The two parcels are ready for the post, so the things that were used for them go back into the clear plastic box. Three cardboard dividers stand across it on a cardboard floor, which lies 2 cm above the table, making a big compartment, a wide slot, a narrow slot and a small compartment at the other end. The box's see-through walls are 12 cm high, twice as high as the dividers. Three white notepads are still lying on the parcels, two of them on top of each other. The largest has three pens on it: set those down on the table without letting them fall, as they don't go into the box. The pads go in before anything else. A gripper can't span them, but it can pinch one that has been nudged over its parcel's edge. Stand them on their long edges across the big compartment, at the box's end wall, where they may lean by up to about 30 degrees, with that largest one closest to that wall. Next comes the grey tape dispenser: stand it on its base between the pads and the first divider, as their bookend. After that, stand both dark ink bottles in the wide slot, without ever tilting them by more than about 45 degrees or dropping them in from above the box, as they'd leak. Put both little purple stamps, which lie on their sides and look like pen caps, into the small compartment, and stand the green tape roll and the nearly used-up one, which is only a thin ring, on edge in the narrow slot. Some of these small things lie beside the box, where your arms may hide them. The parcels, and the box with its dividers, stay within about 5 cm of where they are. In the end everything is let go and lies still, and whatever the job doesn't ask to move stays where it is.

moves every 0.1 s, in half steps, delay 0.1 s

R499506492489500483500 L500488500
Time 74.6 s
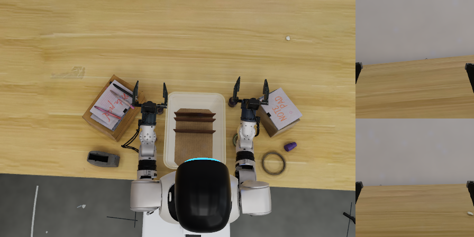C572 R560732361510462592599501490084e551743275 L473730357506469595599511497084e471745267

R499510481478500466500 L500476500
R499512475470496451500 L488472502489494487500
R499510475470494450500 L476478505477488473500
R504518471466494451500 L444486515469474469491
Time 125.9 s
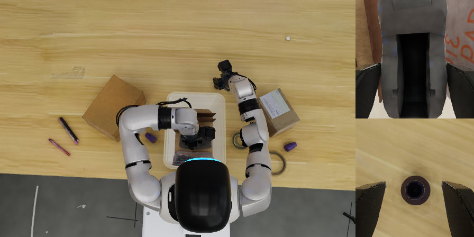C572 R535757373477580555592501538045e553711306 L510749310514599498497499400050e467693310

R506534500 L496558501503504501490e503514501
R504520500 L498548501e504504500
R504514499 L497540499
R504506499501500497461 L498524494
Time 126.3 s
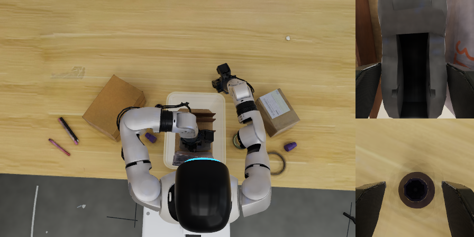C572 R534762373477580555593501538045e552712306 L510758310515599500496500400050e467696310

R504504499501500497461 L498514490
R502502499500500500476 L497506486
R507506495497500499491 L495506482e503492501
R507506495497500499491 L497504486e503492501
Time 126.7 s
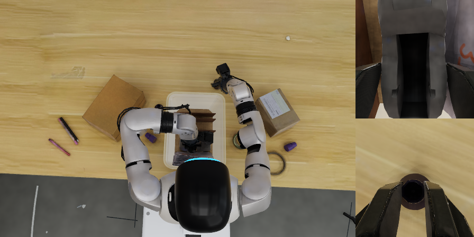C572 R534761373476580555592501539016e552713306 L510759310515599500495501400050e468697310

R506506498499500498491 L496504491
R506506498 L496506491496500501514
R506506498 L497506493496500501510
R503504497 L495506493497500503507
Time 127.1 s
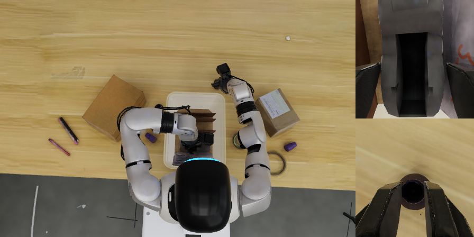C572 R534761373476580555592501539016e552713306 L510759309515599501495501400056e468696310

R503504497 L494504496
R503504497 L497504497
R504504499 L496502495
R499470515508502505490 L497502497
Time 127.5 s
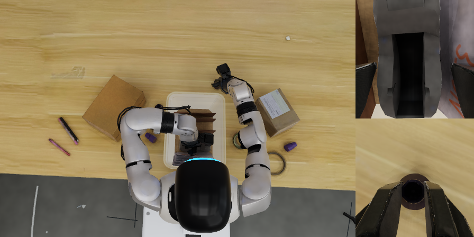C572 R534761373476580556592500539016e552713305 L510760309514599500495501400060e468696310

R498438533519500510490 L497502497
R478392543526480511490 L497472497498500501500
R452354547532460511490 L497442499496498500500
R436348506523442504490 L493410531499496487500
